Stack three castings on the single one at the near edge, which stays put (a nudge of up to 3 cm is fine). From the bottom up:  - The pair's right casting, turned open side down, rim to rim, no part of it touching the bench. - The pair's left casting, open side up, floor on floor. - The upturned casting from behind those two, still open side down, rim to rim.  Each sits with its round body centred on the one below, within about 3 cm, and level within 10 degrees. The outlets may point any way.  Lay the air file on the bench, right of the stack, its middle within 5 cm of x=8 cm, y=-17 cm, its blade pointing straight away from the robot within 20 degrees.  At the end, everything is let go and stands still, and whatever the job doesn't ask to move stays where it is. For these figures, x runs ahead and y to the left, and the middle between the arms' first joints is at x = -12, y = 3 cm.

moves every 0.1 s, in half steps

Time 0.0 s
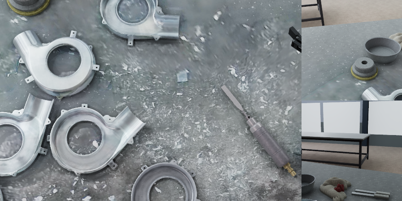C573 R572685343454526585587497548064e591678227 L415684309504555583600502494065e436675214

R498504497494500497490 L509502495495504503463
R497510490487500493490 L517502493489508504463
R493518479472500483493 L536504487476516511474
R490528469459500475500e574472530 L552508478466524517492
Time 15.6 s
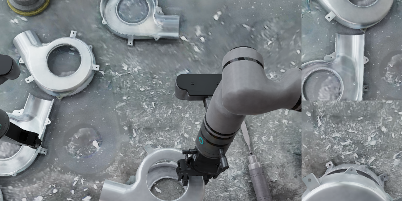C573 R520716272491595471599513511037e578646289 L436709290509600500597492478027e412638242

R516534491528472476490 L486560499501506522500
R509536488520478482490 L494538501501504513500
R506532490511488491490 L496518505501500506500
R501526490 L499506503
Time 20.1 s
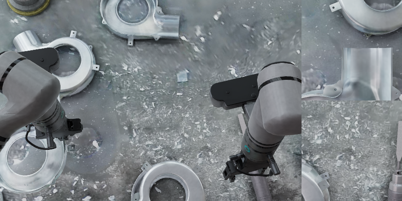C573 R547713275505598482597500525056e593641288 L455716295498600500597502522005e428645254

R599490514e593492462 L597500485500446500496
R582492512e574492464 L594502484498446501496
R554496507 L596502483498446501496
R534496504 L596500483498446501496
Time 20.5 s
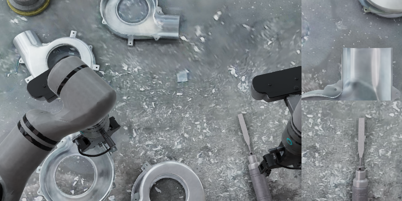C573 R562712277506598482597499524056e607638282 L474716292498600499578503562005e441650258

R512498500 L595500482497446499496
L595502482500444500496
L595502482498446501496
L595500482498448501496e565490514
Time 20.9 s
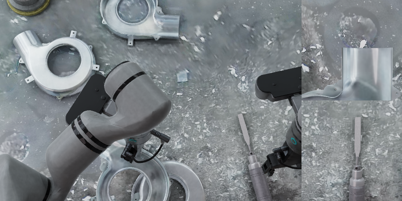C573 R563712277505598482597499524056e608638281 L494717288498600497544503590005e456652260

L578500484498456501496e549484514
L564500487500466500496
L542500493500476500496
L528500493499488498496
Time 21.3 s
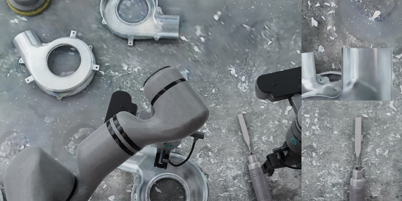C573 R563712277505598482597499524056e608638281 L505717286499600496522504597005e464650262

L511498499500494500496e499484510
L506498499e494484510
L497498504
hold
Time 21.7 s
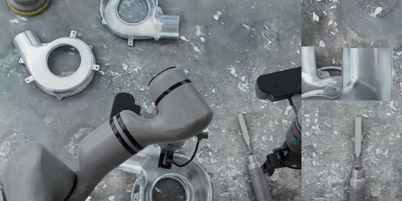C573 R563712277505598482597499524056e608638281 L506717286499600496521504598005e463649262

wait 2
L496508500
L494518501497498499496
L492524502
L495522503e488490507
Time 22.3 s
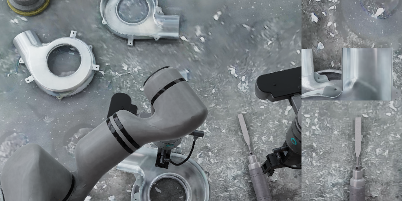C573 R563712277505598482597499524056e608638281 L505721286500600495520505598005e462650262

L497514499498500501520e489484509
L499502503500498500520
L499500503500498500516
hold
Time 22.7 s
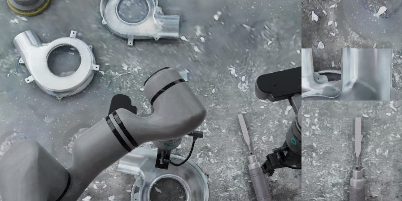C573 R563712277505598482597499524056e608638281 L505722286500600495519505598023e461648263

hold
hold
hold
L501486502
L501472502
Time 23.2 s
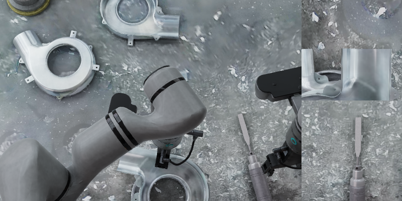C573 R563712277505598482597499524056e608638281 L505720287500600494519506598023e461647264

L495450507501502502540
L489436513502504503540
L463460532508508510529e487456518
L439488547511514517510e481464515
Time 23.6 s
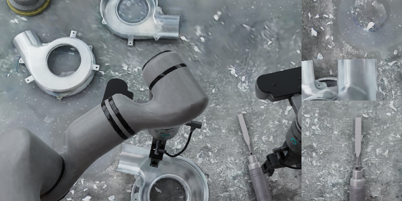C573 R563712277505598482597499524056e608638281 L500711291494600497524504597062e460640267

L413508566513520523500
L403518577515524526500
L395522579518522529500
L396524576518522529500
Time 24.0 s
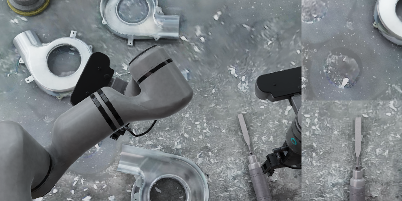C573 R563712277505598482597499524056e608638281 L480715306476596511541500591062e456638268

L396524576516524528500
L398522575515524526500
L414518564514518522500
L428516551511514519500
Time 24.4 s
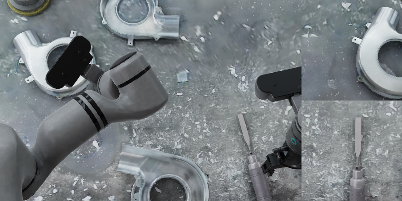C573 R563712277505598482597499524056e608638281 L461719321463589526556499583062e452639267

L454512532507510512500
L470506519505506509500
L486504508
L495502503
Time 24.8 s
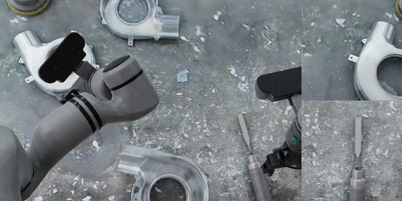C573 R563712277505598482597499524056e608638281 L456720324459586530559500581062e450639266

hold
hold
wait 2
L490506503
L479512507
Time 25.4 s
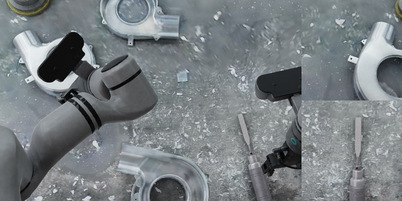C573 R563712277505598482597499524056e608638281 L455721325459586530560500580062e450640266

L452522517504500503500
L430530527506502506500
L429538525503502505500
L441540526
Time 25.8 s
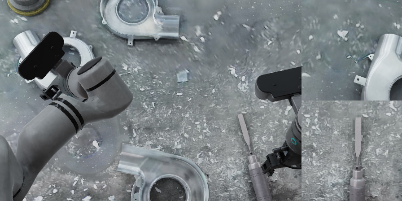C573 R563712277505598482597499524056e608638281 L442728330457584533561500579062e447642264

L463540520
L480538513
L493532508
L494524506
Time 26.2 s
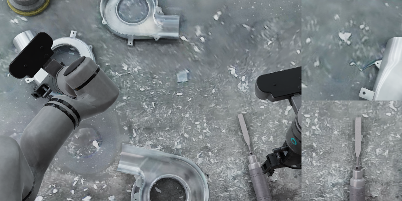C573 R563712277505598482597499524056e608638281 L437735333457584533561500580062e449645264

L500514504502500499460
L504506503502500499460
L503502501500500500460
L502502499500500500460
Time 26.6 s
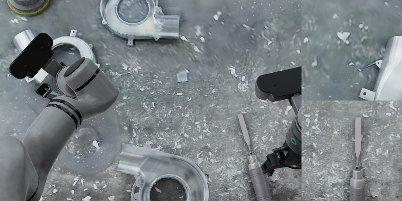C573 R563712277505598482597499524056e608638281 L436736334457584533561500580044e451646263

L503502498500500500460
L503502498500500500460
hold
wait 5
L503488498
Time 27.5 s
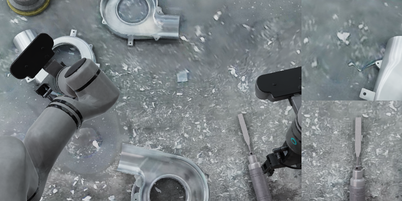C573 R563712277505598482597499524056e608638281 L437735334457584533561500579044e450645263

L503472498
L508436493500514500490
L513408486501526502490
L525398470504544503490
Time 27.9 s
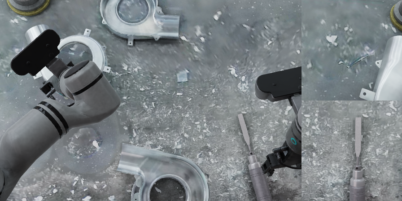C573 R563712277505598482597499524056e608638281 L445723330464585539573499568044e438640262

L536398457504556503490
L543418453502562503490
L545436454502564503490e429474459
L554464454503564501490e440492453
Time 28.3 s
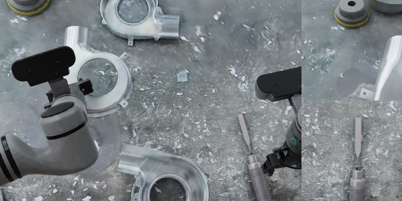C573 R563712277505598482597499524056e608638281 L458709319486584552597500526044e422633255

L554484454504562500490
L556494453503562501490
L557496455503562501490
L561498453502564499490
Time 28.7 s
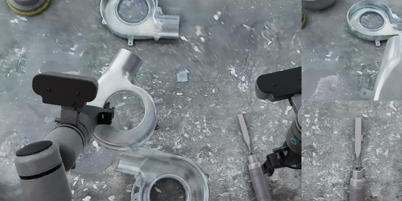C573 R563712277505598482597499524056e608638281 L472708308513584553597499478044e413630248

L561498450502564499490
L561496453502564499490e477484476
L563496453502564499490e486482487
L565498452501560497490
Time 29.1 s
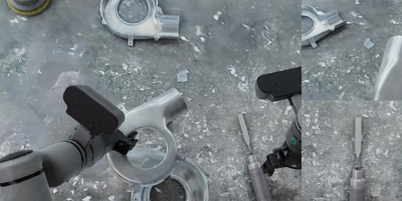C573 R563712277505598482597499524056e608638281 L486709296537584540575499434044e410626244

L563496453502562499490
L564494455503562498490
L565494457503562498490
L557496463502552499490
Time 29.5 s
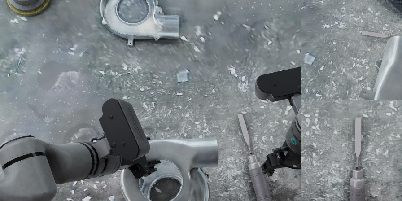C573 R563712277505598482597499524056e608638281 L499709285551584520536500407044e413619249

L551494472499542498490
L535494481499528498490e515514515
L521498488499516498490e508518507
L510498497502508499490
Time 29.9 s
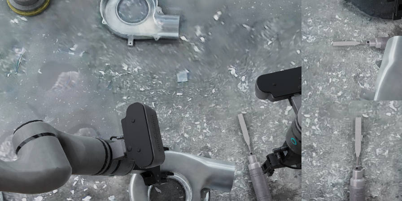C573 R563712277505598482597499524056e608638281 L505709280554583509518499402044e416621253

L502498503
L499498507
L499498507
L498498505
L498498505
L498496505
L499496507
L501498506
L499498507
L499498507
L498496505
L498496505
L499498507
L498498508
L498498508
L499498507
L499496507
L498496505
L498498505
L499498507
L499498507
L499498507
L499498507
L499496507
L499506507
L498516508
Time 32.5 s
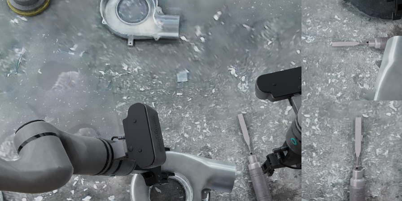C573 R563712277505598482597499524056e608638281 L505710280554583509518499402044e417621253

L498520508
L500518509504500500490
L502510508504500500521
L500504504502500499521
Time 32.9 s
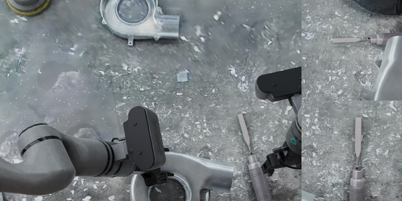C573 R563712277505598482597499524056e608638281 L505713281554583510517500402051e417624253

L498500505502500499519
L497500506503500501506
L498500505
L498498505
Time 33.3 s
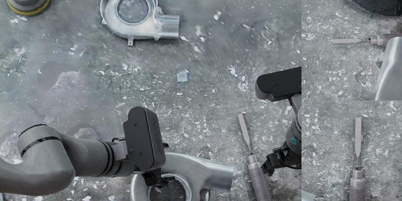C573 R563712277505598482597499524056e608638281 L506713281555583510518500402063e417624253

L498498505
L498498505
L498500505
L498500505
L497500504
L497500504
L497500504
L497500504
L497500504
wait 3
L494490501
L488482500
L476462497
